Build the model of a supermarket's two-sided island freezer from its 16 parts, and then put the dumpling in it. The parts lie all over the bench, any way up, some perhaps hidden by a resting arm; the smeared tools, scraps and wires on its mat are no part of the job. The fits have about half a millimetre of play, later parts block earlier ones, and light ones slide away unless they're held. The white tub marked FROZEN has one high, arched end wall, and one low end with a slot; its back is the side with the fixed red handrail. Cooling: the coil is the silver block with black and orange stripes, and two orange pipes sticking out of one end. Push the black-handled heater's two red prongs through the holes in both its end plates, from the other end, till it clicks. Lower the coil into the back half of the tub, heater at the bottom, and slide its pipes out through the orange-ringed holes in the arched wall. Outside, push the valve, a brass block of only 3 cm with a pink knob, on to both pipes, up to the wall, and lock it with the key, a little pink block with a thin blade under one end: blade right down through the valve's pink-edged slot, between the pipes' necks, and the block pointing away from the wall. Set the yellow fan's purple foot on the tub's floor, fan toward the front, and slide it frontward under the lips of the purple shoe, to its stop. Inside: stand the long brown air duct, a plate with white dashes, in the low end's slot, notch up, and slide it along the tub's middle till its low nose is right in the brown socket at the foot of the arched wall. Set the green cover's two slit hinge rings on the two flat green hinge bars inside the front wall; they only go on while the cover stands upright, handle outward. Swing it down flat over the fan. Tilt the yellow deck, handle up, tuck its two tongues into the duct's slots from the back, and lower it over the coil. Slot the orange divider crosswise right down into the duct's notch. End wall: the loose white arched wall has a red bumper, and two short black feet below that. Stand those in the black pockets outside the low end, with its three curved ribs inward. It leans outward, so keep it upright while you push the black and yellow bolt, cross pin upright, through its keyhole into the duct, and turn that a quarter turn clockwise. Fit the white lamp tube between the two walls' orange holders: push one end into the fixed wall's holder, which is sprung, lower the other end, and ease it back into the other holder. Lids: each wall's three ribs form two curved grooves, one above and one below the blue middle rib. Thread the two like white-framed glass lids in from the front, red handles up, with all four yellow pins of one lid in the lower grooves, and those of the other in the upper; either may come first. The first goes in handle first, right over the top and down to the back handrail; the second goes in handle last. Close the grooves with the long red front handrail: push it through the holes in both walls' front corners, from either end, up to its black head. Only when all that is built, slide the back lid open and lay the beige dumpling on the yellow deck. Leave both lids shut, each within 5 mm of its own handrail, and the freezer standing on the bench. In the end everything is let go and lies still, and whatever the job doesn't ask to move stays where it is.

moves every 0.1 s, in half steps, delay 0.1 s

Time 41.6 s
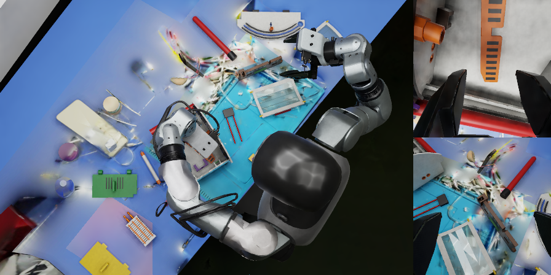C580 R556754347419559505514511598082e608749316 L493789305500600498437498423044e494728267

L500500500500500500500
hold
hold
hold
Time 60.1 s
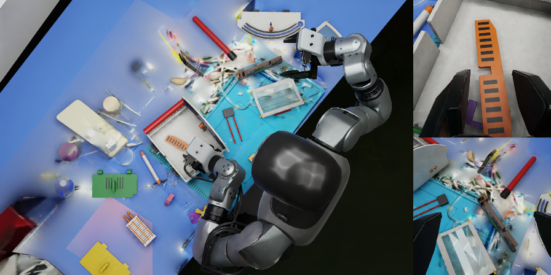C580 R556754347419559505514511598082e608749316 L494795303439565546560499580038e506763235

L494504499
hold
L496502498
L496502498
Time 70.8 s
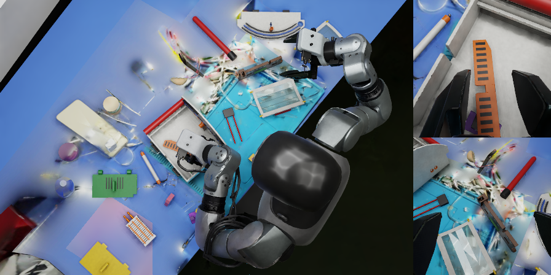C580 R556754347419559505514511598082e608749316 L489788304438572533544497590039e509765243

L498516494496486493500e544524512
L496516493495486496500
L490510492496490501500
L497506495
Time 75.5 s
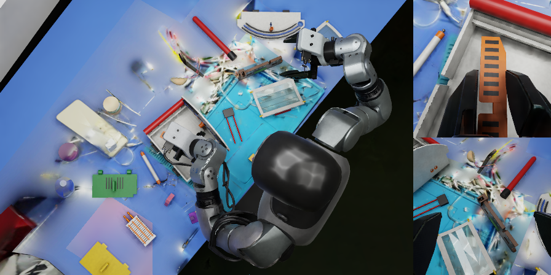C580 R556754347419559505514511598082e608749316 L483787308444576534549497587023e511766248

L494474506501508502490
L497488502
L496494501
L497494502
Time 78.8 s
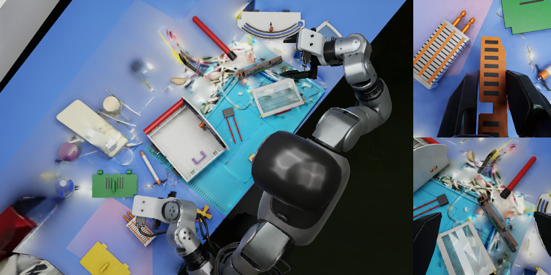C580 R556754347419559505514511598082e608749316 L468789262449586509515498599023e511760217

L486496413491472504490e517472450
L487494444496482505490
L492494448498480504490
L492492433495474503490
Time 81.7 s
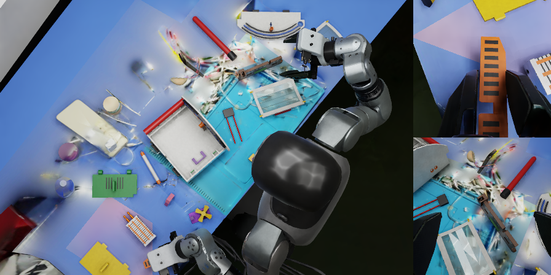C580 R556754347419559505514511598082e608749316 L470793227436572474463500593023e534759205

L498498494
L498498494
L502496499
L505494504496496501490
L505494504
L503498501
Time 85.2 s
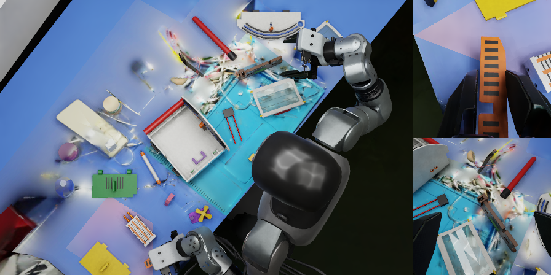C580 R556754347419559505514511598082e608749316 L471793228436572472462502593023e534759205

L490522492504502502490
L494514494
L497514495
L495512496501502502490
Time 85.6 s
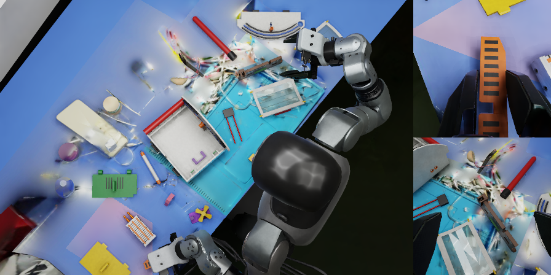C580 R556754347419559505514511598082e608749316 L470797226436572474463500593023e535759205

L497516495
L498516497
L499516498
L500516500
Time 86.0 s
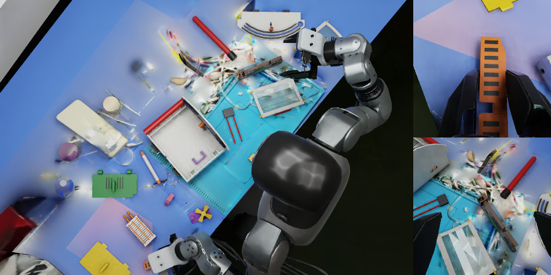C580 R556754347419559505514511598082e608749316 L469799226435572475464499593023e536760205

L498510501
L498504501
hold
hold
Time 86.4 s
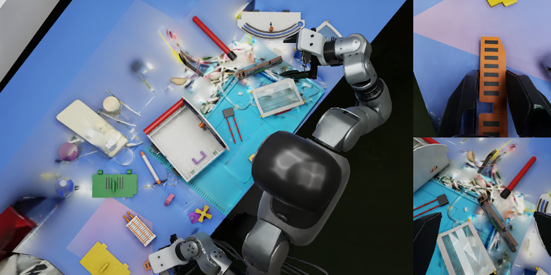C580 R556754347419559505514511598082e608749316 L470801225435572475463500593023e536760206

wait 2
L499500503502502499523
L499500503502502499523
L501502502502500499518
L500500500
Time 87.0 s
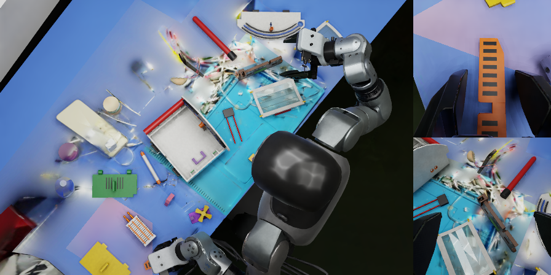C580 R556754347419559505514511598082e608749316 L469801226435572475464499593044e536760206

hold
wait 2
L510490501
L519480504
L524470508
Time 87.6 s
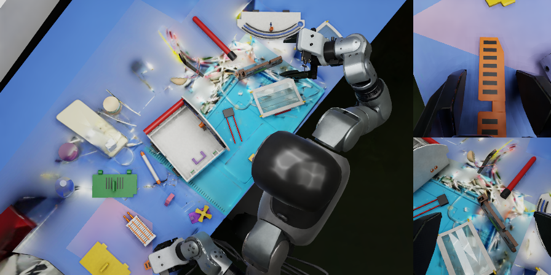C580 R556754347419559505514511598082e608749316 L470801226435572475464499593045e536760206

L524468511
L516478509
L508488504
L503498501
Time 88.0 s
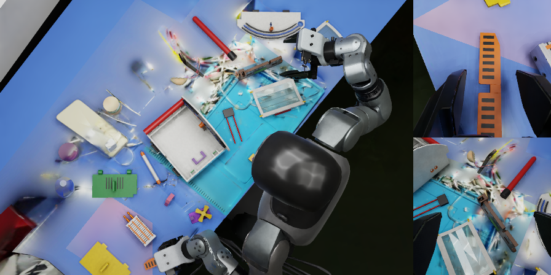C580 R556754347419559505514511598082e608749316 L473796227435572476463498593045e538759205

hold
hold
L504494502497516502500
L503490505493532504500
L499482510493544507500
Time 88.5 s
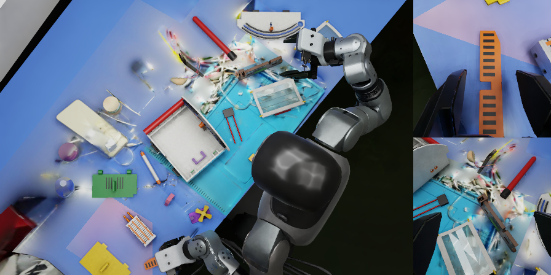C580 R556754347419559505514511598082e608749316 L475796227434572478468499595045e539757203

L494480516496546508500
L492480520498546504505
L488480522498546504505
L486482522498544501506
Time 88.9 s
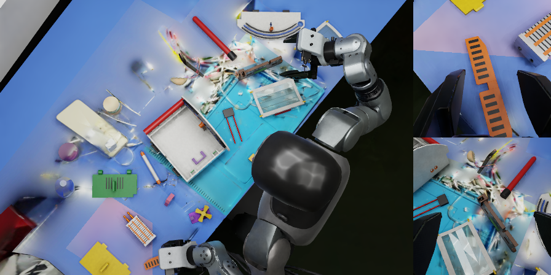C580 R556754347419559505514511598082e608749316 L475794230428569495495502600048e539749198

L486484522497544499500
L482484524495544496505
L483488521494542494500
L478490522494542492506
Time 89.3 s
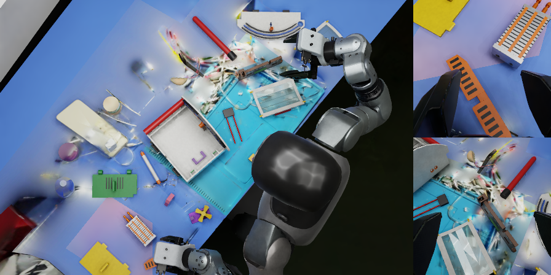C580 R556754347419559505514511598082e608749316 L472791235430570514523504597055e534742194

L479492519494540487500
L477492520493540486500
L477494520494536484500
L482496512496524491500
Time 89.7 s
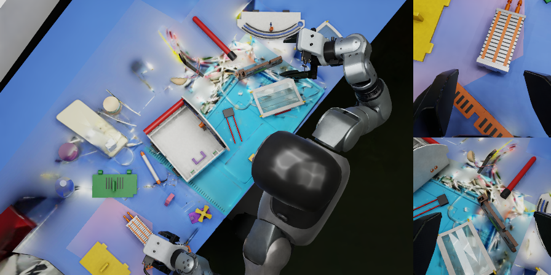C580 R556754347419559505514511598082e608749316 L470790240441576528548505588059e526736193

L484500508496520491500
L484500508496520491500
L484500508495520489500
L491504504495514489500
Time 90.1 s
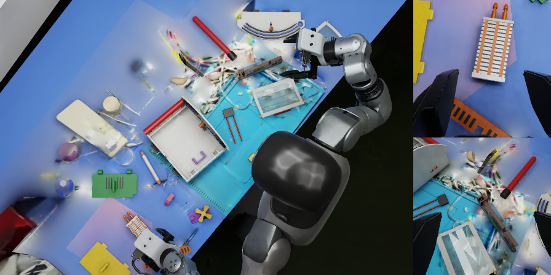C580 R556754347419559505514511598082e608749316 L468790242451580534561503579059e519732195

L492506503495514489500
L491506504494518484500
L488508503493520483500
L491506497494512487500
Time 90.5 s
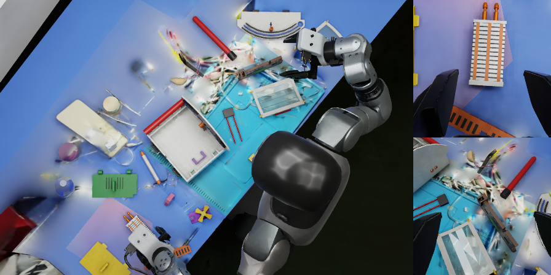C580 R556754347419559505514511598082e608749316 L467790244459583537568501573059e514730197

L497508492496504493500
L498502494
L493496497
L492494498
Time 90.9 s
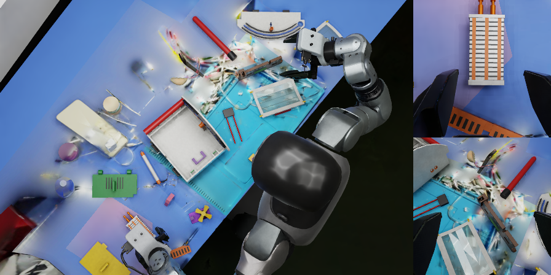C580 R556754347419559505514511598082e608749316 L467792244467587537572498569059e511729199

L492494498
L492494498
L492494498
L492494498
L492494498
L493494500
L496496501
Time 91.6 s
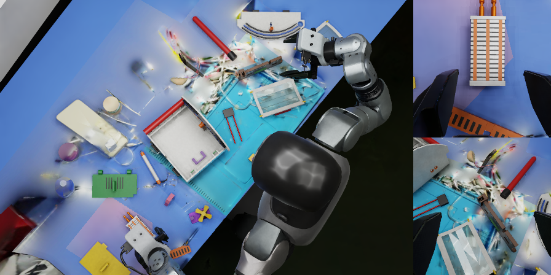C580 R556754347419559505514511598082e608749316 L467792244467587537572498569059e511728199

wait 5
L493510504
L488520508
L493532507
L500538500
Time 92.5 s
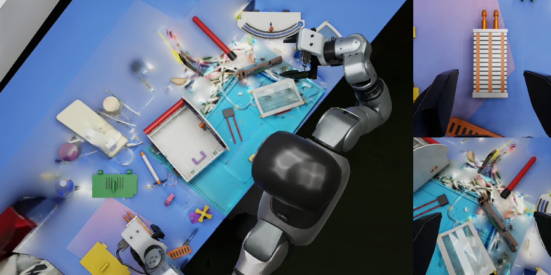C580 R556754347419559505514511598082e608749316 L464792246465585538573499569059e509730200

L503534498498498494500
L505524497
L504520499
L501518502
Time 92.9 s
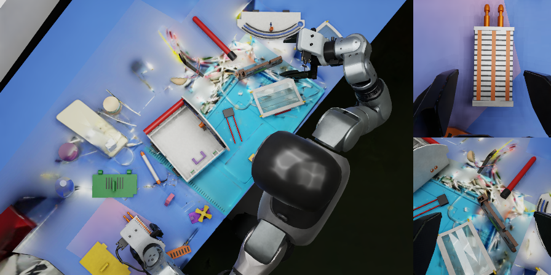C580 R556754347419559505514511598082e608749316 L463796246466586538572498570059e508734201

L501520504
L499522503
L501518502
L503512501
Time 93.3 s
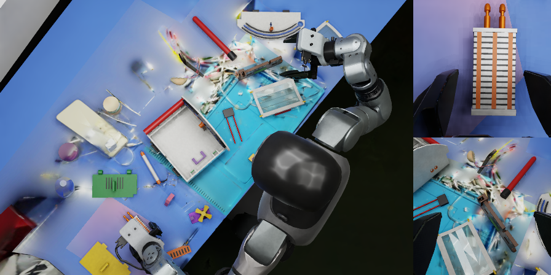C580 R556754347419559505514511598082e608749316 L462798247466586538572498570059e508736202

L504508499
L506504501
L506504501
L505504504
L505502504
L504502502
L505502504
L504504502
L504502502
L504502502
L504502502
L504502502
L504504502
L504504502
L504502502
L504502502
L504502502
L504502502500502500460
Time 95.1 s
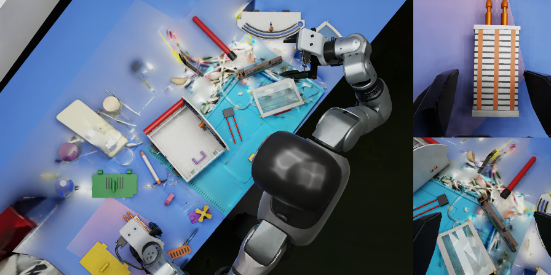C580 R556754347419559505514511598082e608749316 L462799247466586537572498570060e508737202

L504502502500502500460
L504502502500502500460
L503502501500500500463
L503502501500500500463
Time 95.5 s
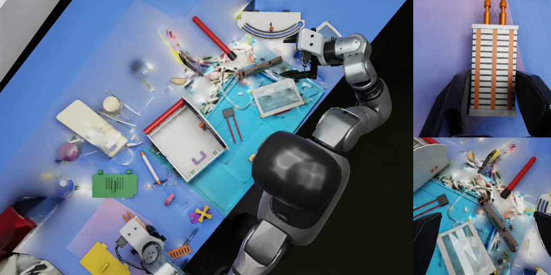C580 R556754347419559505514511598082e608749316 L462799247466586538572498569038e508737202

L503502501500500500462
L503490498
L504476495498502501490
L504466495
L499458503
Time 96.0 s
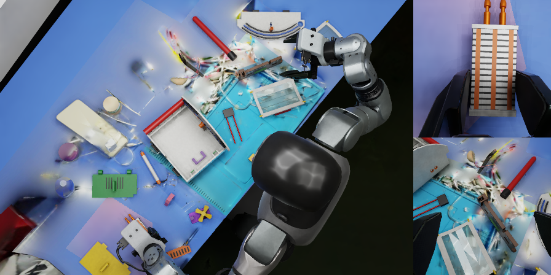C580 R556754347419559505514511598082e608749316 L463798245467587536573499569038e508735202

L497470507
L496482508
L496492508
L496494505
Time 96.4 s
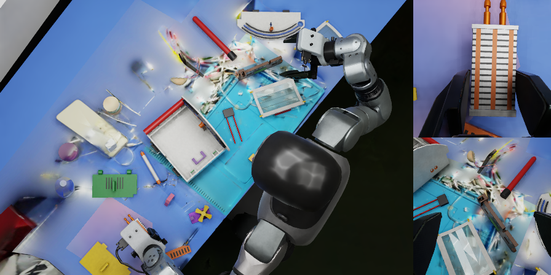C580 R556754347419559505514511598082e608749316 L464794245467587536573499569038e508731201

L495494503
L496494505
L495494503
L495494503
L495494503
L495494503
L495494503
L495496503
L495494503
R500488500 L495496503
R500476500 L497496502
R500468500 L497496502
R499466498 L497496502
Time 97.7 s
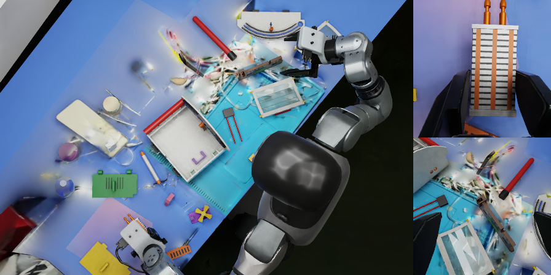C580 R556752348419559505514510598082e608748318 L464794245467587536573499569038e508731201

R501466497e511466517 L497496502
R501478497e514472507 L495496503
R501490497 L497496502
R498496501 L497496502
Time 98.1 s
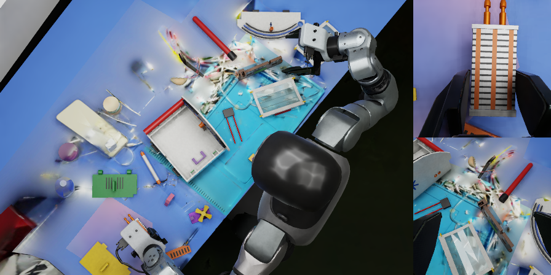C580 R556747347420559505513510599082e610743321 L464794245467587536573499569038e508731201

L497496502
L495494503
L495494503
L495494503
L495494503
L495494503
L495496503
L495496503
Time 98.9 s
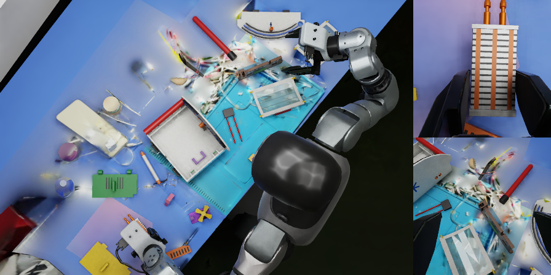C580 R556747347419558504513511599082e610743321 L464794245467587536573499569038e508731201

L497496502
hold
R499498503501502502500e500502500
R499494513505506504500e496506501
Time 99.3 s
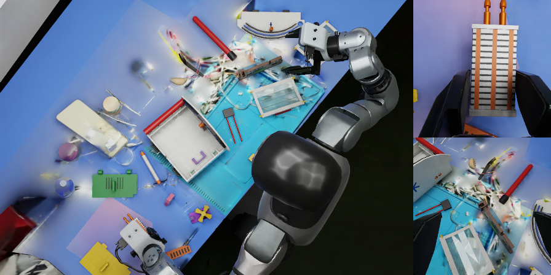C580 R556747347419558504513511599082e610743321 L463794246467587537573499569038e508731201

R499486527508512509500e491512504
R499478546514520514500e483520507
R503472565519532521500e477526508
R508466577521538524500e469530511
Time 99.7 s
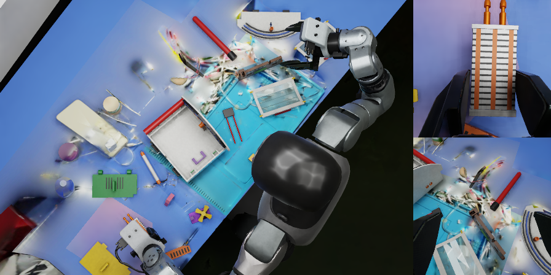C580 R555744351417554511518507598082e608744322 L463793245467587537573499569038e508731201

R514460587522544529500e461532514
R522456594521550532500e453532517
R531456597516556535500e446532519
R541458598513560537500e437528520
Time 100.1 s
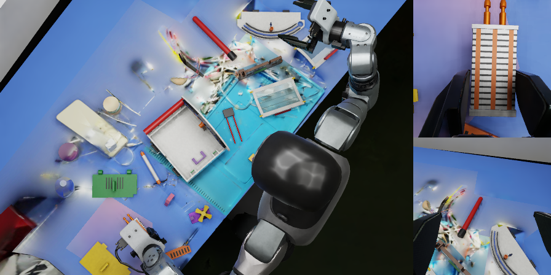C580 R556737367415532542544501590082e600751325 L463793245466587537573499569038e508731201

R549466595508564540500e430526520
R554478592502564542500e421522519
R554492584494564542500e414516519
R550506575488564539500e407506519
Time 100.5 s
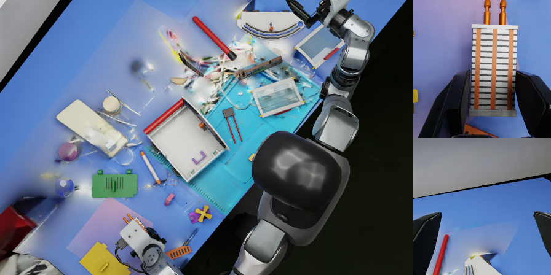C580 R562731384431509572573514567082e586755328 L463793246466587537573499569038e508731201

R542522563481560539500e403498517
R530536552474556537500e401488513
R512546540467550534500e398478510
R493552526462542530500e400466504
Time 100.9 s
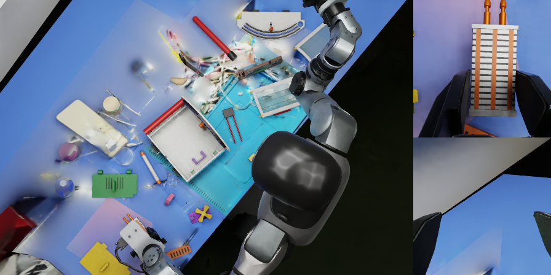C580 R568733394458504591584539537082e571755331 L463793246466587537573499569038e508731201

R476554514457536526500e401458499
R460552501456530520500e405448494
R443544487455524516500e409442486
R436532476456516510500e417436481
